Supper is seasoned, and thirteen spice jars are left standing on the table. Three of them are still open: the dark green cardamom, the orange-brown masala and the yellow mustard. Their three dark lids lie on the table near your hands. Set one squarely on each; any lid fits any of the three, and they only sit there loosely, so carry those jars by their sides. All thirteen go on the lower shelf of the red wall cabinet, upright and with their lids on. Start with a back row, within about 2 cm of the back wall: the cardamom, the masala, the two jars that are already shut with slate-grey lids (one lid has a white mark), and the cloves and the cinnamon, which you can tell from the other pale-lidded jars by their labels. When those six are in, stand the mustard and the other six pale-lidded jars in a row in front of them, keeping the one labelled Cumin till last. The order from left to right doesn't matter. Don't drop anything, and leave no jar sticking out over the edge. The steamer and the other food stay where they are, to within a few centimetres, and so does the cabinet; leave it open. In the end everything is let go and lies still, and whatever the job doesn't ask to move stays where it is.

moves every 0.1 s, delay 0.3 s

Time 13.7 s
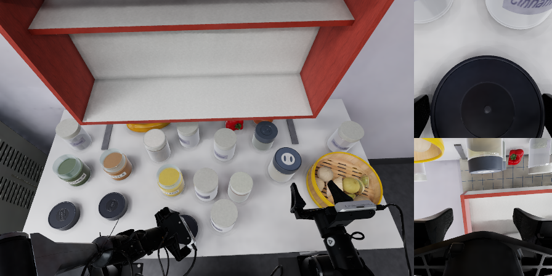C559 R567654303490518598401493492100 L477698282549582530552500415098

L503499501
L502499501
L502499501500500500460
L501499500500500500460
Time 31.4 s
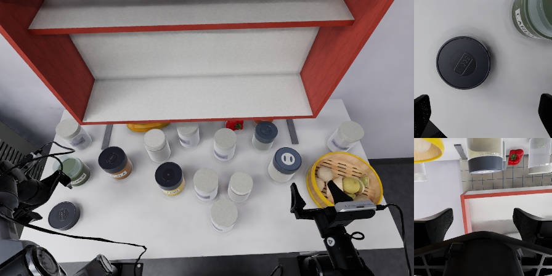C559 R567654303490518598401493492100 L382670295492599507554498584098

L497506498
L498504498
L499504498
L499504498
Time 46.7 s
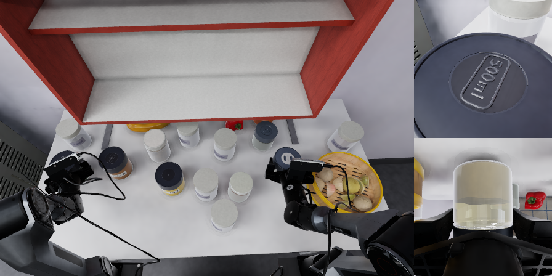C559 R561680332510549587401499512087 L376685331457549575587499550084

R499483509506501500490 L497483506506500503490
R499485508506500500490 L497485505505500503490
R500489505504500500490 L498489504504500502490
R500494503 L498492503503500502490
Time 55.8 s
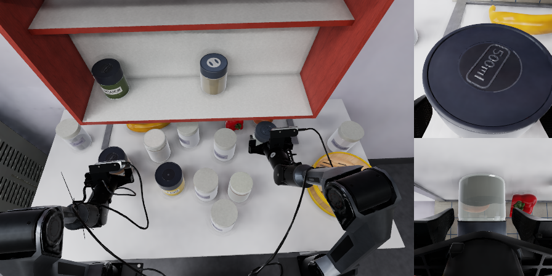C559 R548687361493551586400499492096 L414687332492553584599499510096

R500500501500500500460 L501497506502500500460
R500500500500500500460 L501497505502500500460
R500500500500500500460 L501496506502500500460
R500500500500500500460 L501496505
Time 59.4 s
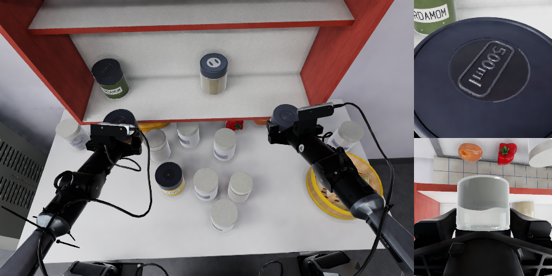C559 R550638348483549586402499481079 L437642341512548587599499487084

R512493572498524499490 L547488561497507501490
R514499572498525499490 L546492564497507501490
R517508565498523499490 L544497563498506501490
R519515558498520499490 L542501561498505502490
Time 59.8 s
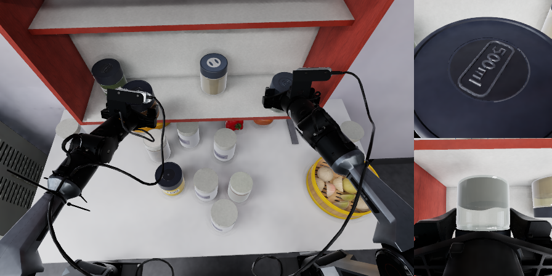C559 R550628368499550587400498501079 L450630357520548585597499478084

R519523542499516499490 L538510552498504501490
R519527530499512498490 L534516545498503501490
R518527516499509498490 L524523531498502501490
R516524507499506498490 L517527521
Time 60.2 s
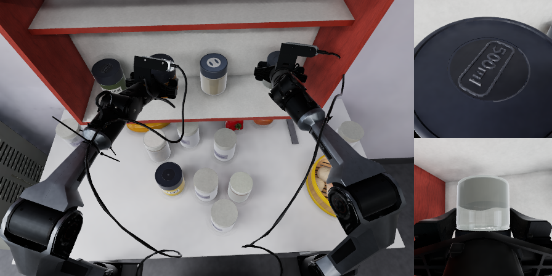C559 R551631390517551584402497521079 L463629380525549584596499472084

R512514502500504498490 L511526510
R509507500500503498490 L508522506
R508503500500503498490 L506511502
R508502500500503498490 L505504500
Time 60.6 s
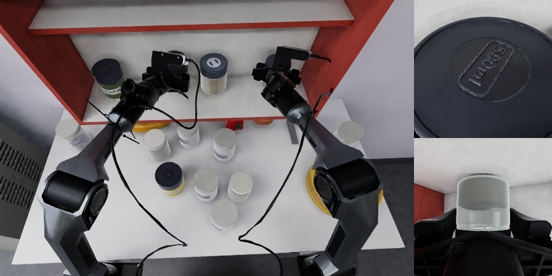C559 R553640396522552583404498527079 L470638391525552582596499471084

R508502500500503498490 L504501498
R508502499499503498490 L504500498
R508503499499502498490 L504500498
R507502499 L504500498
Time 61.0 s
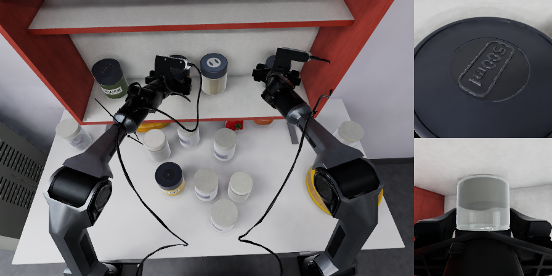C559 R553641396522551583404497528079 L470642392525551582596499471084

R505502499 L503500498
R503501499 L502500498
hold
hold
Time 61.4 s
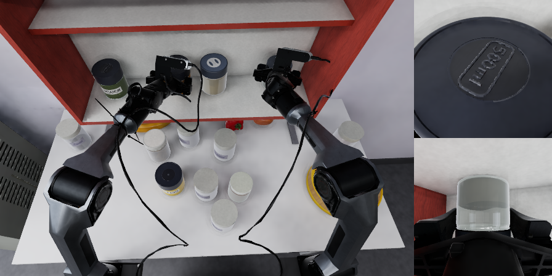C559 R555641396524551583404498528079 L471642392526551582596499471084

hold
hold
R500500500500500500514 L500500499500501500514
R500500500500500500511 L500500500500501500513
R500500500500500500510 L500500500500501500511
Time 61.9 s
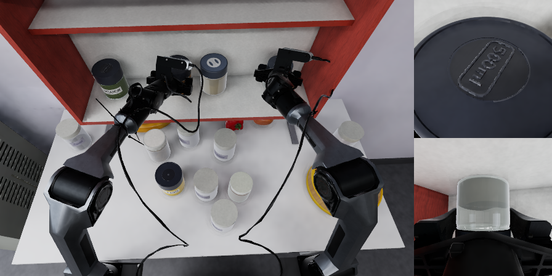C559 R555641396525551582404499529079 L471642392526551582595499470084

L499509500
R499503499 L498516500495499501500
R499503499 L498516500495499501500
R496497489 L494509488496499501500
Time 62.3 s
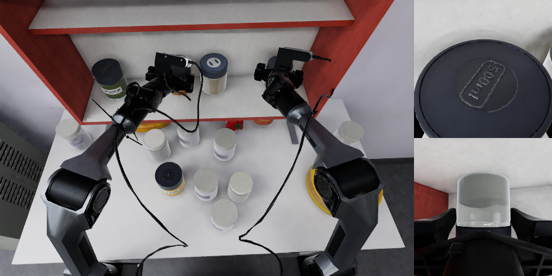C559 R556640396525550583404499529089 L472637392528546584595500469096

R492490478 L491500477496500501500
R488486466 L485491467498499501500
R484485459498498500500 L481483462
R478489446495492500500 L468488459502497502500
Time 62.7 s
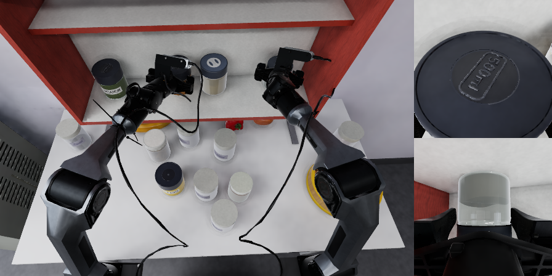C559 R556639395525550583404499530089 L471639391527549583595499469096

R474494436493487500500 L456495457504495503500
R468503427491480499510 L440505459506492504500
R464509425491475499510 L431510462508490504500
R460514425492471499506 L426515465510490504500
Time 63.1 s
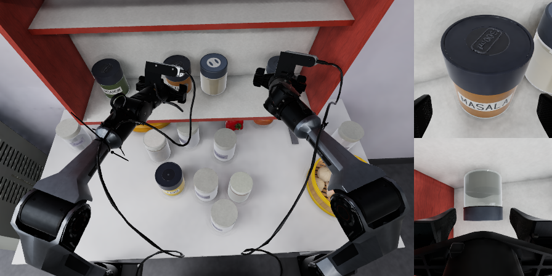C559 R551632381521551583403498525089 L465635378526550583596500471096

R458516425493469499500 L425518467510490503500
R458518425495467499500 L425520469510490503500
R459518425496466499500 L426521470510491502500
R459519425498466500500 L427521470509492501500
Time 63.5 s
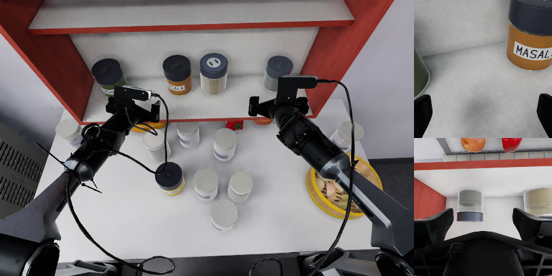C559 R542632355500558582400500500099 L443639364514545588598506482096

R459519424499465500500 L428521471509492500500
R459520424501464502500 L429521473508492498500
R460520424502463502500 L429521475507492497500
R460523425504463504500 L429525479506492495500
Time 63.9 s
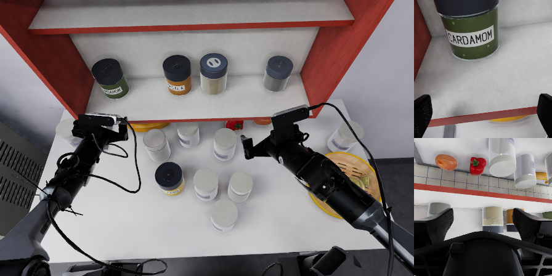C559 R530637330471561574407500464099 L416647353500536593599511496096

R460526427505463505500 L429530481505493493500
R464532438505468505500 L438533490504495493500
R469537449504474505500 L447534498504497492500
R477539469503483504500 L464532513503499495500
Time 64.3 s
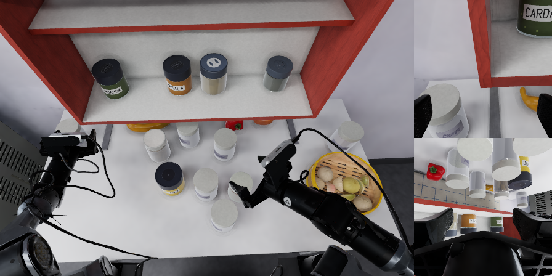C559 R519643305442558558429499430099 L390653345490528595599508508096

R483539484502490504500 L477528524503500498500
R490524495502496503500 L489518519
R495514499 L495508510
R498506500 L500501504
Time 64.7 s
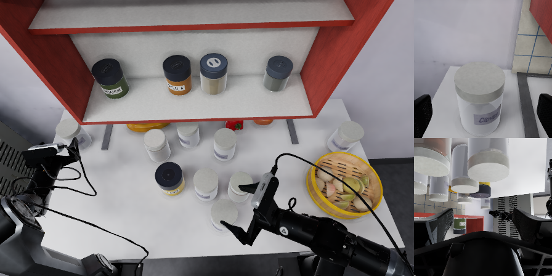C559 R510655288425552541451500413099 L373665345487527595599500514096

R498505499 L502499502
R499506499 L502499502
R499506499 L502499502
R500505499
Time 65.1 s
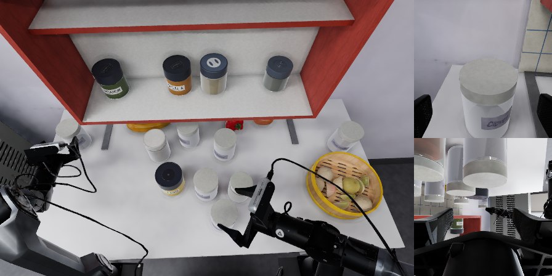C559 R509658288423549541452500412099 L371668348486526596599500514096

R500503499
hold
hold
hold
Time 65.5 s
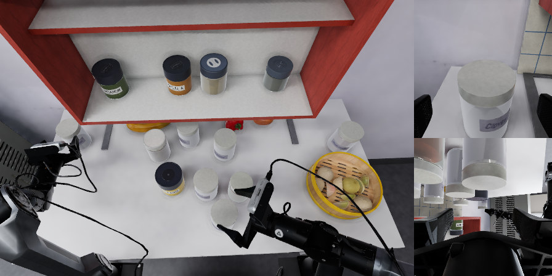C559 R509659288424550541453500412099 L371668348487525596599500514096

hold
R497516502 L498509512
R495533503 L497518524
R493544505 L496525534
R491546505500501501500 L496528537
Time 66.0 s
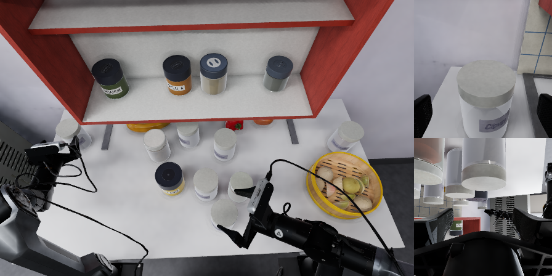C559 R508660288424550541453500412099 L371668349487525596599499514096

R490537504 L496525534
R492530506502501503500 L496522530501500500500
R494519505502501503500 L497515522
R495513503 L497511516
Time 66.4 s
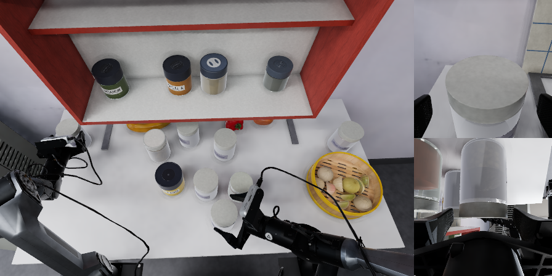C559 R506676289425553540453500412099 L370677360487525596599499513096

R497506501501500502460 L499505508500500500460
R499502500500500501460 L499502504500500500460
R500500500499500500460 L500500501500500500460
R500500500499500500460 L499500500500500500460
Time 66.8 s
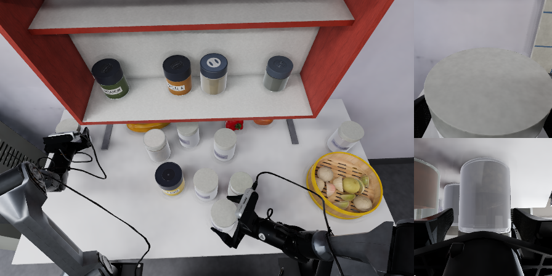C559 R505683290425551542452500412092 L369683367487525596599499513089

R500500499499500500460 L500500500500500500460
R500500499499500500460 L500500500500500500460
R500493499 L500493499
R500486499 L500485499
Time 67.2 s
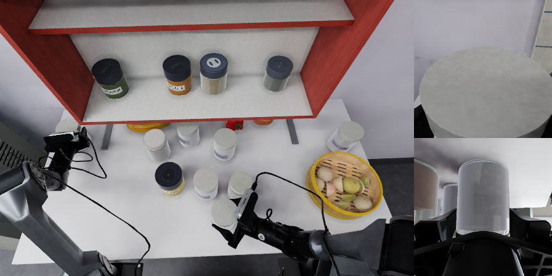C559 R504683290425551542452501412078 L369683367487525596599499513077

R499472499 L500477494
R497458501501499502490 L501469490500499500490
R495442505502500504490 L503472493
R494433508503500505490 L501479495
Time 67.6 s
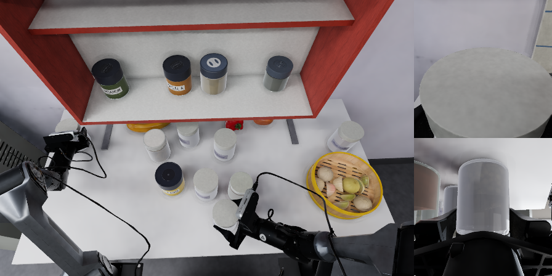C559 R506683289426554540452500412078 L369683367487526596599499514077

R497434513503502505490 L500486497
R500438516503504505490 L500489497
R499455513503504505490 L499489498
R497470509503502505490 L499488498
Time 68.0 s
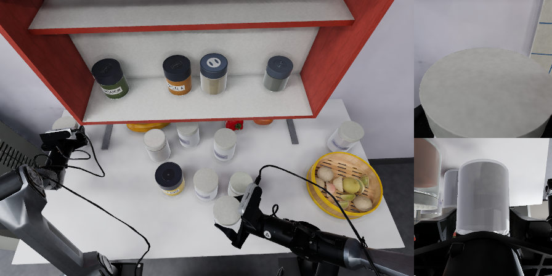C559 R506670289426555539453499412078 L370678366487527595599499514077

R496479506503501505490 L499489499
R495481506503501505490 L500493499
R495480506504501506490 L500496500
R494478506504501507490
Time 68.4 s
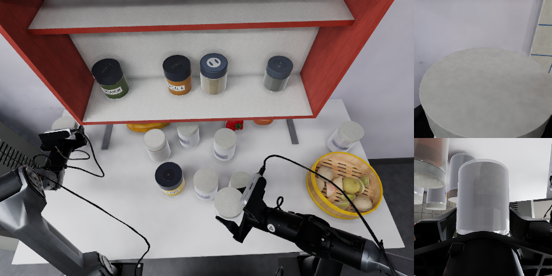C559 R507661291428556541451500413078 L369676365487527595599499514077

R494481506504501506490
R495486504503500504490
R497492502502500503490
R499497501
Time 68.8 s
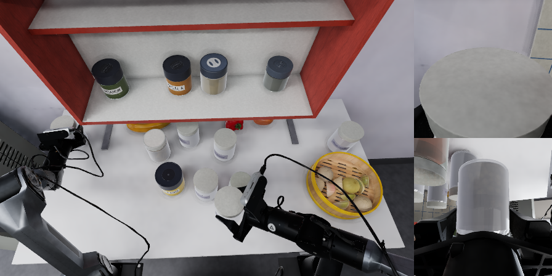C559 R507659292427555542450500413078 L369675365487526596599499514077

hold
hold
R501502499
R501502499
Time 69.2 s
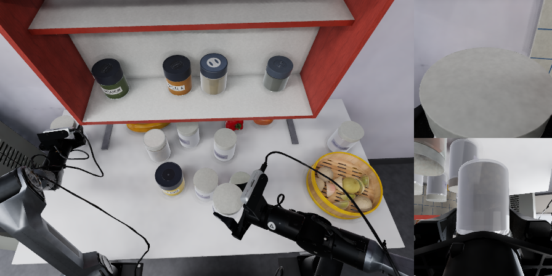C559 R505656293425551543450500413078 L369675365487526596599499514077

R501502500
R501502500
R501502500
hold
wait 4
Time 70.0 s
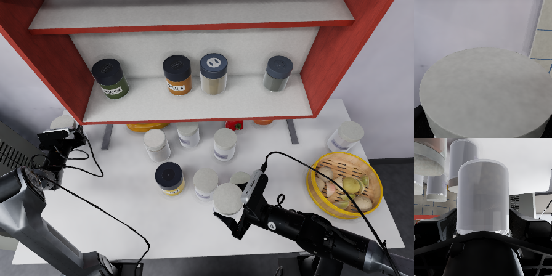C559 R505656293425551543450500413078 L369675365487526596599499514077

R505485513500505500490 L507491484500496500490
R509469527500510500490 L514482468500491500490
R515457549500518500490 L524470453500488500490
R518452563500522501490 L531462447500486501490
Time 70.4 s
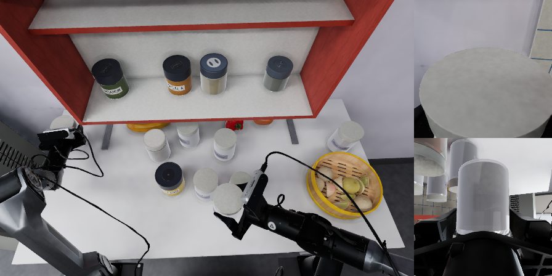C559 R506657293426551543450500413078 L369675365487526596599499514077

R522458574499525500490 L540458454500489500490
R523466578499525499490 L545457463499492500490
R524472580498524499490 L552454476498497499490
R524474581498523499490 L557452484497501499490
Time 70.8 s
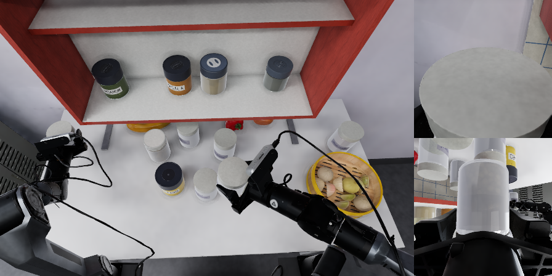C559 R510643309435549558433499425078 L378663350475524594597499526077

R525475581499521499490 L561453493496507499490
R525476581499521500490 L563453500496512499490
R525477582499520500490 L562458514497514499490
R525479582499520500490 L561463523497515500490
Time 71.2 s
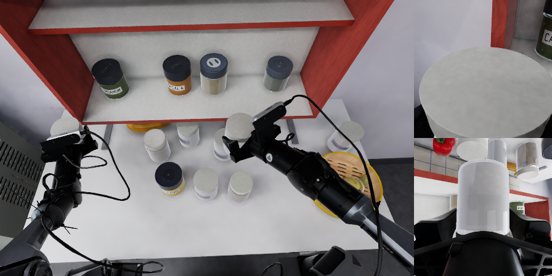C559 R515633333451550571418499443078 L393647343472522593596499529077

R525483581499519500490 L561471539497515500490
R525487580499519500490 L563477550497515500490
R520497571499518500490 L563487561497513500490
R516505562499516500490 L563493566497512500490
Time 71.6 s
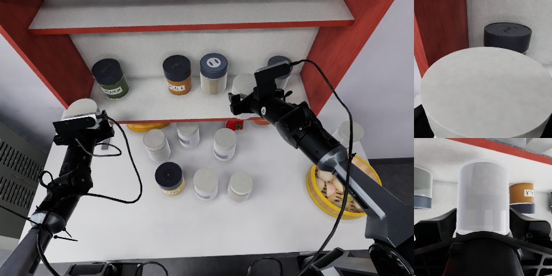C559 R521626361467550580407499463078 L413631346484522596599499517077

R510516545499512500490 L556499569498510500490
R507522533500509499490 L550503569498508500490
R505523518500506499490 L537510564499506501490
R504520510501504499490 L527516558499505501490
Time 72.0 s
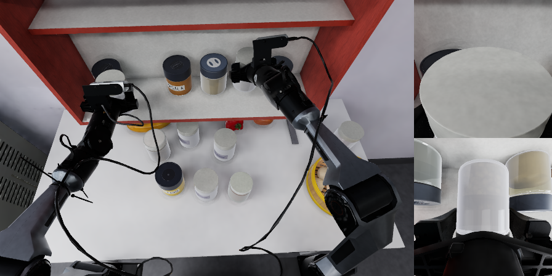C559 R526626389484551585402498483078 L432623368498523597600499503077

R503508504 L518522542498504500490
R502500501 L514524530498503501490
R502496500 L512522516499503501490
R502496499 L509517508500503501490
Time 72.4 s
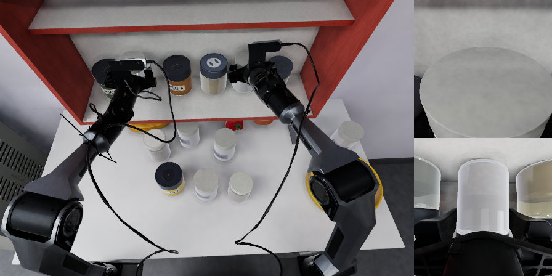C559 R527635395490552585401499489078 L441626388500523597600499500077

R502496499 L508508503
R502496499 L506504501
R502497499 L506503501
R501497499 L505503501
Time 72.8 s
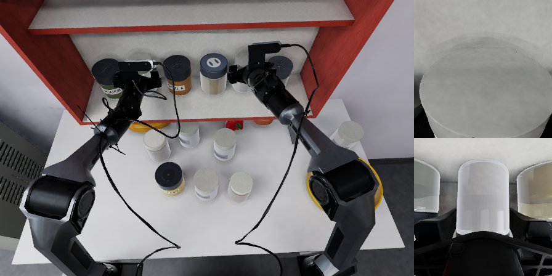C559 R527636396490551585401499489078 L443634395502524597600499498077

R501498499 L505504501
R500498499 L505504501
R501498499 L505503501
R501498499 L503501500
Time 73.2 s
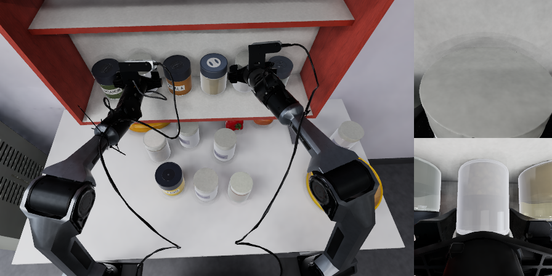C559 R528636396490551586401499489078 L443634395502523597600499498077

R501498499 L502500500
L502499500
L502499500
hold
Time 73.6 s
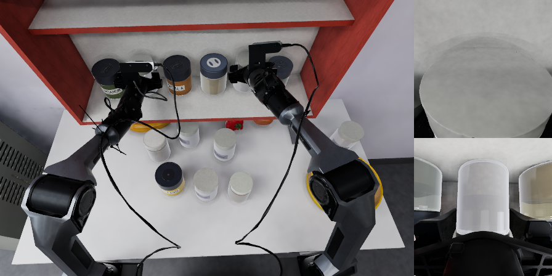C559 R528636396491551586401499490078 L443635395502524597600499498077

hold
hold
R500501500500500500514 L501499500499501500514
R500501500500500500510 L501499500500500500510
R500501500500500500508 L500500500500500500508
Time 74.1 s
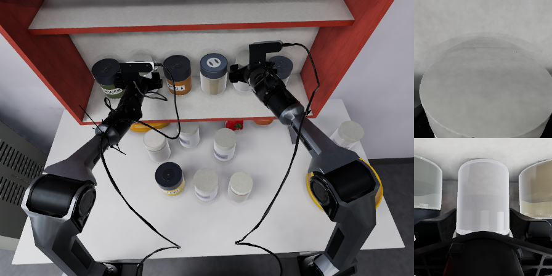C559 R528635396491551586401499490078 L443635395502524597600499498077

R500507501 L500505499
R500514501496501500500 L500508499
R500514501496501500500 L500508499
R501506489497501500500 L499505487
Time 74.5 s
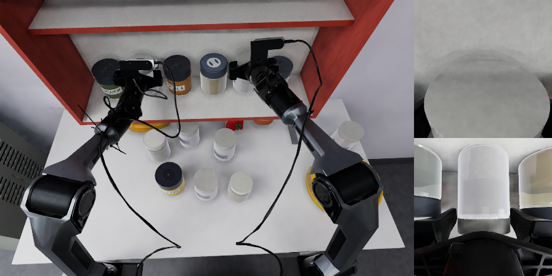C559 R528631395490548587401499489088 L444632395503522597600500497087

R502498477 L498502475
R505490464498500500500 L499499459498501500500
R506483456 L499495450
R515486443498497500500 L501502436496504499500
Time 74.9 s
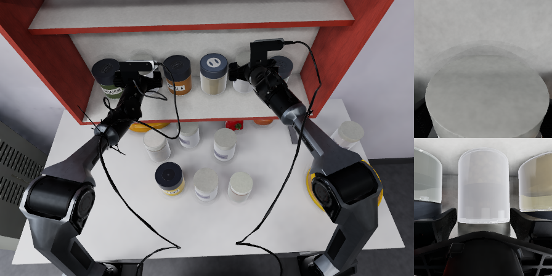C559 R528632394490549587401498490087 L444633393503524597600500497087

R523493432497496500500 L503510425494507500500
R531504425497495499512 L506520419492510501512
R537510424498495499512 L510528417490513502512
R541516425499496499507 L512534417488515502507
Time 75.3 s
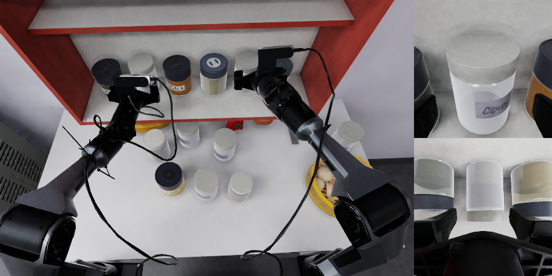C559 R531628379489551586401498488087 L444632375505526596600500495087

R542519426 L512537417488515502500
R541521428502499500500 L512540417488515503500
R540522429503501499500 L511542418488516504500
R534520438503503499500 L512546422489516504500
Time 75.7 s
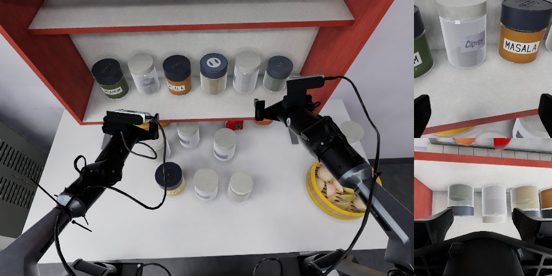C559 R545630353485553584401498484099 L447638348518534592598500481098

R529517447503504499500 L512549424490517504500
R518511469502502499500 L513552441491516503500
R509507485 L513553456493514503500
R502505495 L512545480495509502500
